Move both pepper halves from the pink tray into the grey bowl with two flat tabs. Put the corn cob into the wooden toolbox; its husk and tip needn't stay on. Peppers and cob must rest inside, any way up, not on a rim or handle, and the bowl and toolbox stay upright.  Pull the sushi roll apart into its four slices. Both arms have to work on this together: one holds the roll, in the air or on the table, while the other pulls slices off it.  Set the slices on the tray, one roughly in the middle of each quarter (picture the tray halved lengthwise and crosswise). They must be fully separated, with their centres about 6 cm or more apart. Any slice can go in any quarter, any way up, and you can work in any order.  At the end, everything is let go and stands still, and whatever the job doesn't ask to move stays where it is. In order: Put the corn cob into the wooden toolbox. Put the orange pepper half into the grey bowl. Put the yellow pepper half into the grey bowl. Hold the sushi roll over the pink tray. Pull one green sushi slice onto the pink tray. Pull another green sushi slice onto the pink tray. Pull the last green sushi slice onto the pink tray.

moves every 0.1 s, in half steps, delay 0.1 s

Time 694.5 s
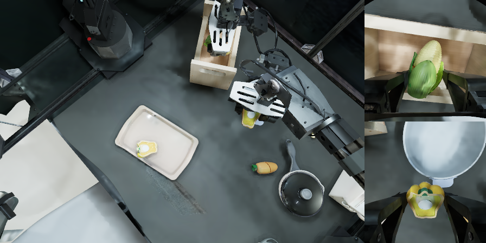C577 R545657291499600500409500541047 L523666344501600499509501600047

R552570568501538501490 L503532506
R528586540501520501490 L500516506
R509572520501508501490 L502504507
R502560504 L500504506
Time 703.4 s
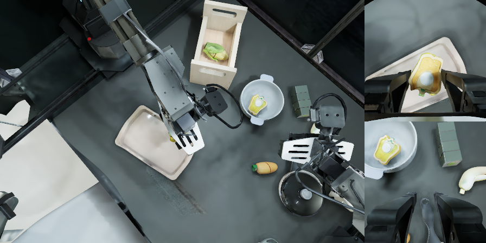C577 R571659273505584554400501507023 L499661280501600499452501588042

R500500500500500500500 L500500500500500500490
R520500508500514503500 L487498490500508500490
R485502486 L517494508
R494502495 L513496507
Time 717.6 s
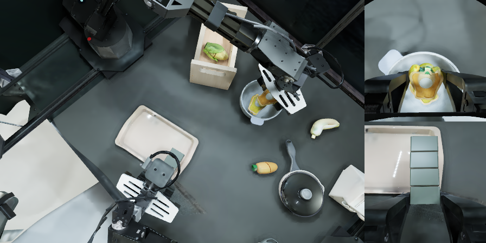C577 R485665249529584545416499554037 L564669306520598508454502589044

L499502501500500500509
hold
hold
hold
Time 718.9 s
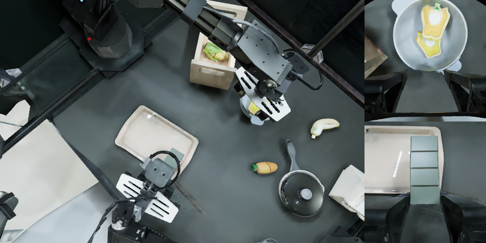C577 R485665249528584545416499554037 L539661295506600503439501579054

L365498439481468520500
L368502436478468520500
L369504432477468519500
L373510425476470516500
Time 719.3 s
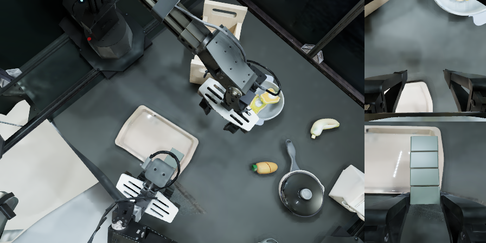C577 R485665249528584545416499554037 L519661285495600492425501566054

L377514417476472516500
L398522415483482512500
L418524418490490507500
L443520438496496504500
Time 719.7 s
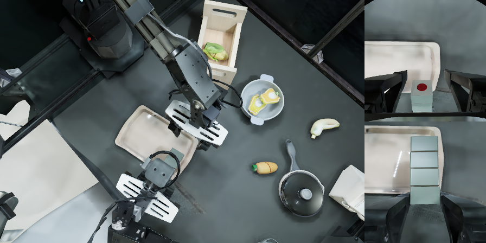C577 R485665249528584545416499554037 L500664270490597479416502554054

L460524457
L481518479
L493510490
L498506496
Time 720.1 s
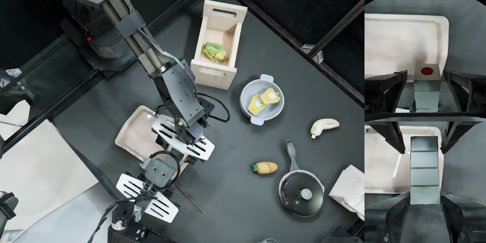C577 R485665249528584545416499554037 L494666264489597479415502553054

L498504496
L500504497
L500504497
L499504499
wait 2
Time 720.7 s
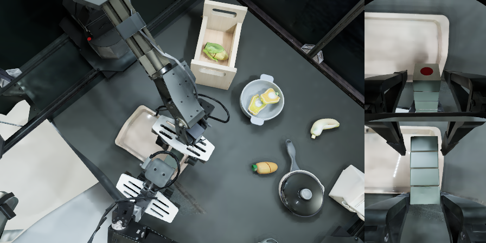C577 R485665249528584545416499554037 L494667263488597478415501553054

hold
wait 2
L500500500500500500466
L500500500500500500466
L500502500500500500479
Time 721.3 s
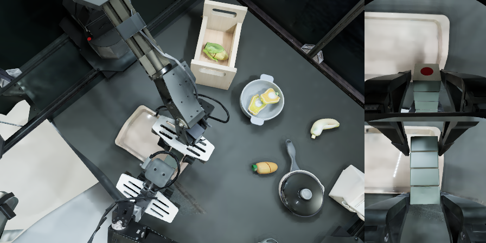C577 R485665249528585545416499554037 L494667263488597478415502553036

L500500500500500500485
L500500500500500500485
L500500500500500500485
L500500500493500504490
L501500501483500509490
L502502504479498513490
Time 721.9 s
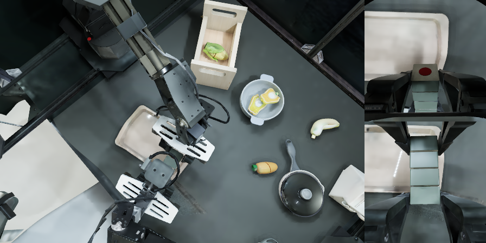C577 R485665249528585545416499554037 L494667263487596476416502553036

L502500507476498516490
L503500508474496516490
L503498508474496516490
L506498511479496513490
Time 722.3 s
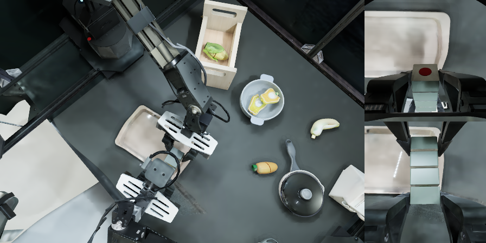C577 R485664249528584546416499554037 L494667263477589461416502554036

L506498514483496512490
L514498526495496506490
L518498536501496501490
L523494552511500494490
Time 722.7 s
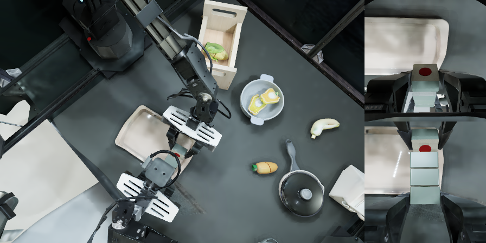C577 R485664249528585545416499554037 L496667265475586455415502552036

L527490561515502490490
L506480547521504487490
L484476529524504484490
L472510509526508481490
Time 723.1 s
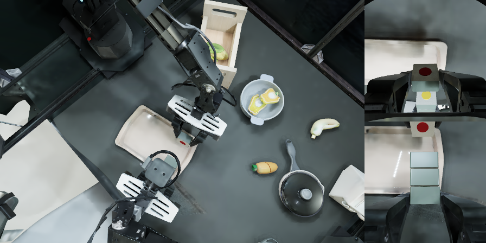C577 R485664249528585545416499554037 L499666273479591465415501552036

L470548499529510478490
L483560501519508485490
L490560505508506494490
L500538508
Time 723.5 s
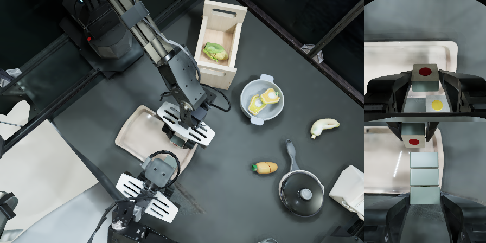C577 R485664249528585545416499554037 L495672273487597477418502557036

L500520508
L497510509
L497506509
L497506509
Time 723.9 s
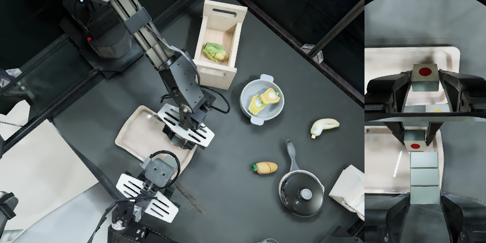C577 R485664249528585545416499554037 L495675273488597478418503557036

L497506509
L499504507
L499504504
hold
hold
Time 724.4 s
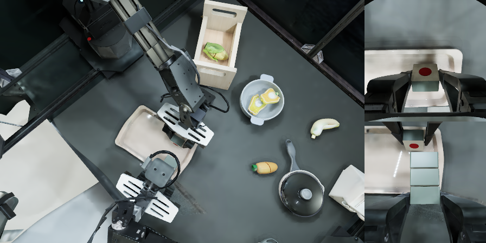C577 R485664249528585545416499554037 L495676274487597478418502557036

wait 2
L500498500500500500516
L500500500501500499516
L500500500501500499512
hold
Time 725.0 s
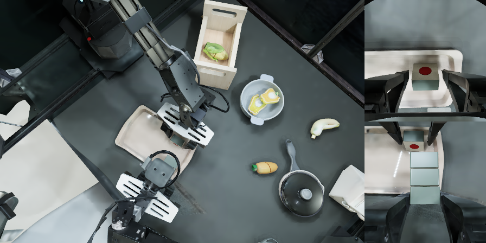C577 R485664249528585545416499554037 L495676274488597479418502557050

hold
hold
hold
L501470501
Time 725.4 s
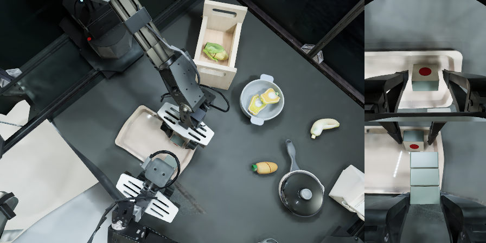C577 R485664249528585545416499554037 L495676274488597479418502557050

L503440506
L513406501493498502505
L524386498489494503505
L526426481487492505500
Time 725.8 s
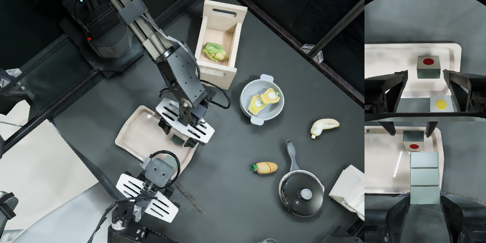C577 R485664249528585545416499554037 L495665275485596478417500556054

L521470460487492502500
L494508428487492502500
L467528406487492505500
L461524413492498503500
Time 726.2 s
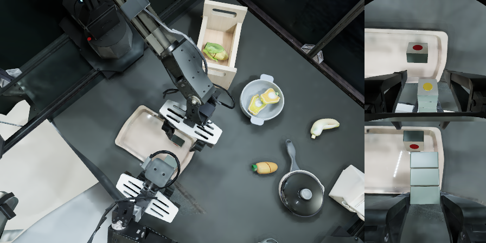C577 R485664249528585545416499554037 L496663268484595472414501552055

L468516434
L488504464
L499498480
L504496490
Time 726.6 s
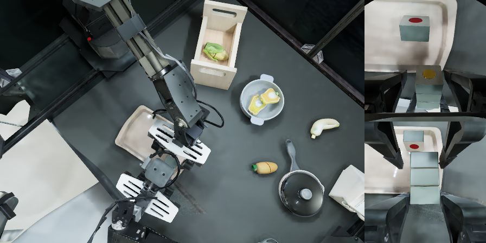C577 R485664249528585545416499554037 L490667259483594471415501552055

L505494491
L505496491
L505496491
L503496494
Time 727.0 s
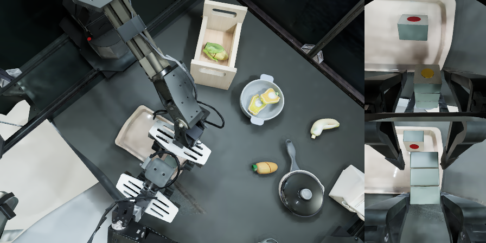C577 R485664249528585545416499554037 L490667258483594470414501552055

L503498497
hold
hold
hold
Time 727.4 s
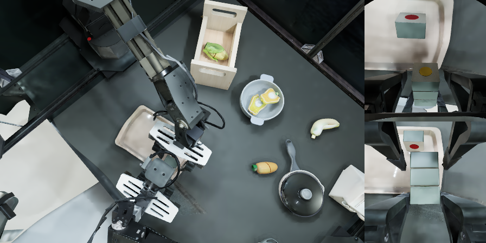C577 R485664249528585545416499554037 L491666258483594470414501552055

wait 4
L499500501500500500466
L499500501500500500466
L500500500500500500478
L500500500500500500485
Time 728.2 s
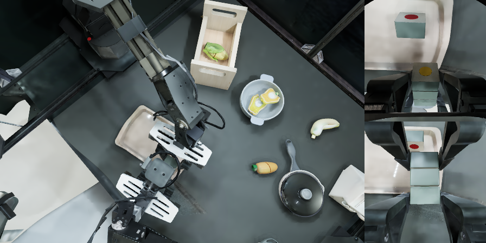C577 R485664249528585545416499554037 L491666258483594470414502552036

L500500500500500500485
L500500500500500500485
L499500501493500504490
L500498500485500508490
L502502504479498513490
L504500507475498515490
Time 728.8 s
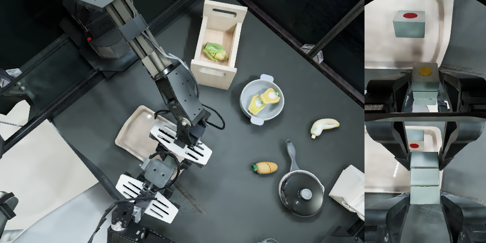C577 R485664249528584546416499554037 L490666257479591463415502552036

L504500507474498516490
L504502507474496516490
L506502511479496516490
L509502514483496515490
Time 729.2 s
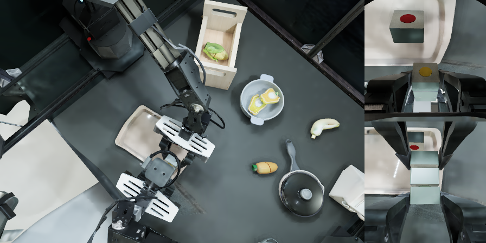C577 R485664249528584545416499554037 L491666258473583452415503553036

L515500525493496507490
L518500536503496503490
L510498551506500500490
L506492561506504497490
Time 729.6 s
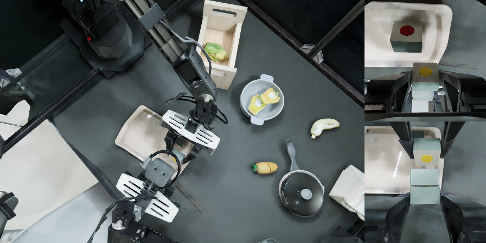C577 R485664249528585545416499554037 L494666261471580448414502551036

L455484559514516491490
L407478552519528485490
L360486535523538481490
L339496525526542478490
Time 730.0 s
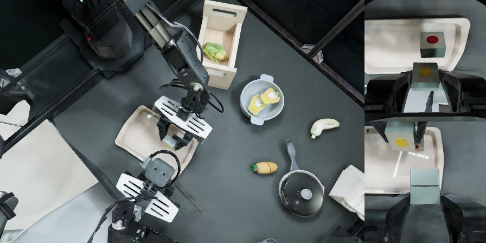C577 R485664249528585545416499554037 L485664271471586458420502560036

L370530518522536480490
L409560516516528483490
L458566513510514490490
L482562510506506497490
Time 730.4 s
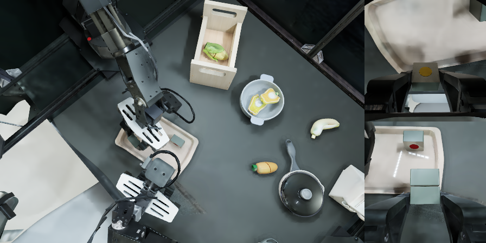C577 R485664249528585545416499554037 L464669272475593474434503575036

L495542511
L496524510
L496512510
L495510511
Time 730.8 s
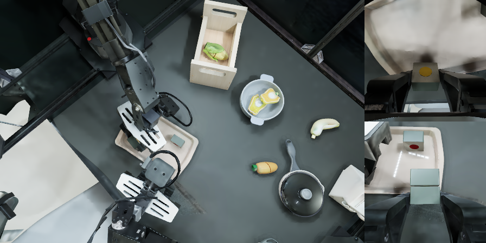C577 R485664249528585545416499554037 L463674272476594475435503576036

L496510510
L495510511
L499506507
L499504504
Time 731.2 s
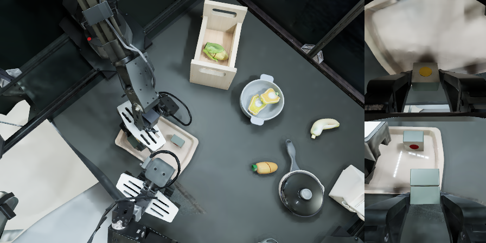C577 R485664249528585545416499554037 L463675273475594476435502576036

hold
hold
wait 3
L500500503500500500516
L500500500500500500516
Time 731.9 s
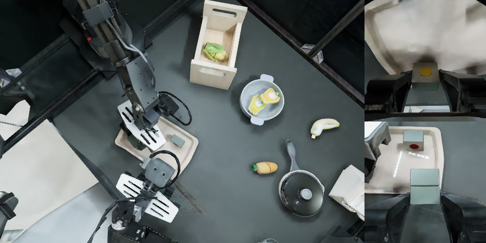C577 R485664249528585545416499554037 L463676274475594476435502576037

L500500500500500500512
hold
hold
hold
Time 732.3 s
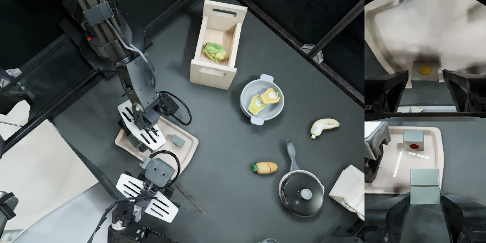C577 R485664249528585545416499554037 L463676274475594477435502576051

hold
L504472501
L509444505
L535412500496490502505
L562394492492482500505
L604420480490472502500
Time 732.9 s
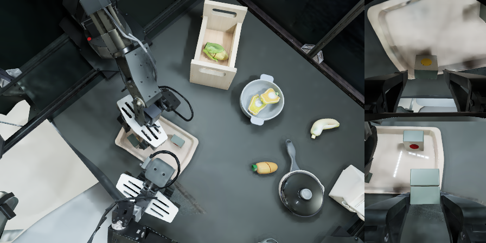C577 R485664249528585545416499554037 L465667275474594477433500574054

L632450468489466503500
L629486448489464506500
L614508431489466506500
L558520412492476503500
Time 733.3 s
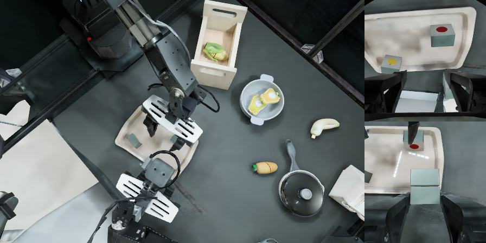C577 R485664249528585545416499554037 L486661270477591467420501559055

L510524402493484502500
L482516414496494499500
L472508433
L485500461
